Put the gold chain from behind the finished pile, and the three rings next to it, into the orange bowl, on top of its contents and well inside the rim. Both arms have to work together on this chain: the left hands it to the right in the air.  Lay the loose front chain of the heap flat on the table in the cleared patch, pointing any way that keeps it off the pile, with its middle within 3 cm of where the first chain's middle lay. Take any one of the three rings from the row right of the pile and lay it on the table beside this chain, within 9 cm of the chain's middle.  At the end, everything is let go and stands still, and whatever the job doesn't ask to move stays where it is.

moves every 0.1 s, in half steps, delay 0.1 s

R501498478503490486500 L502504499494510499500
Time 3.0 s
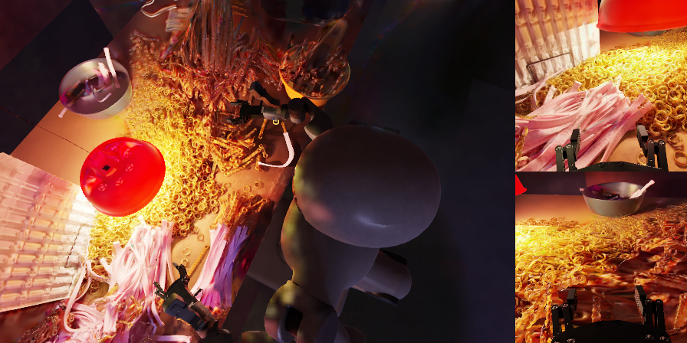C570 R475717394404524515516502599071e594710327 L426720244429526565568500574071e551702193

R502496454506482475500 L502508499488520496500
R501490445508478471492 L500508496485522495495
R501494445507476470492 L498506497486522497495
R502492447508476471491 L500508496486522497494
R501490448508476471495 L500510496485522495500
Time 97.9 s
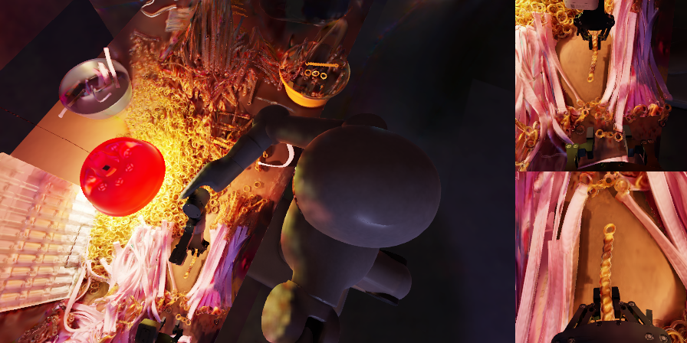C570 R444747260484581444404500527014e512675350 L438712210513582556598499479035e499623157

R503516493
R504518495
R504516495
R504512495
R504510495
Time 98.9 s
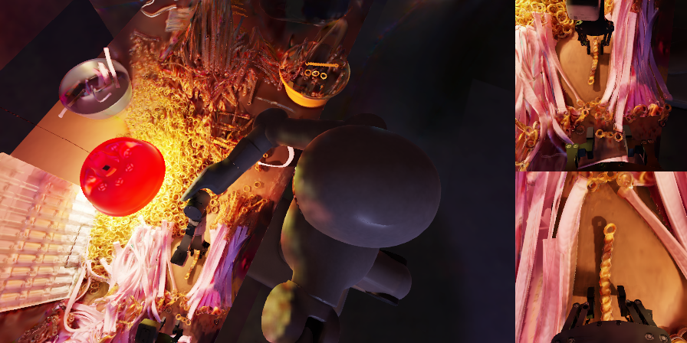C570 R444751259484581444404500526027e512676348 L438712210513582556598499479035e499623157

R503504498
R502504499
hold
hold
hold
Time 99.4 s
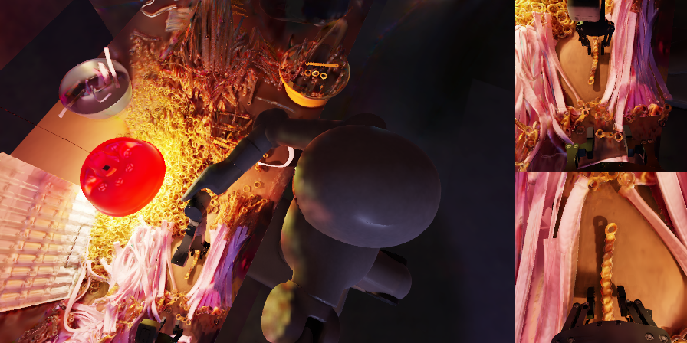C570 R445751259485581444404500527027e513676349 L438712210513582556598499479035e499623157

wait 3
R500482500
R501464502
R507444512500502500500
R516438526500506500500
R522442536501508502508
R526448543503510501508
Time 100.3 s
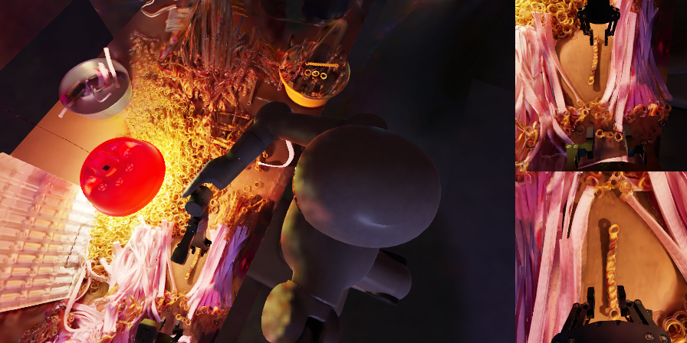C570 R449740263483582445405500530030e515674356 L438712210513582556598499479035e499623157

R531456547502510499508
R534458547502512499500
R538468550502514499505
R542474549500514500500
R544484553500514500500
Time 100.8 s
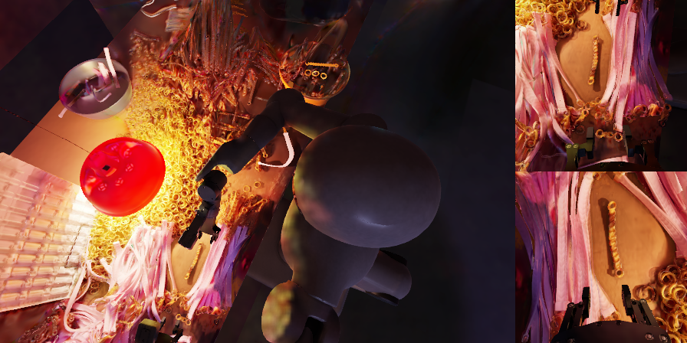C570 R458732275478584450409500541040e525674368 L438712210513582556598499479035e499623157

R544488553500514500500
R544492553500514500500
R545494554499516498500
R545498554499516498500
R545498554500516500500e566490539
